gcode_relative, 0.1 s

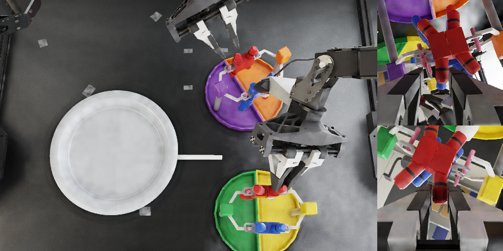R -71 -153 149, -73 23 -65, 6 -92 -39, 14. L 184 -76 136, -60 -49 -63, 41 -87 28, 24. Camera -160 2 802, 28 0 -96, 0 -100 0

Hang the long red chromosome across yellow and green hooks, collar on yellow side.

T1 G91 G1 X0.0 Y-0.4 Z-2.4 A0.0 B0.0 C0.0 S0.0
T2 G91 G1 X1.8 Y2.8 Z4.2 A-0.8 B-3.8 C-1.2 S23.9
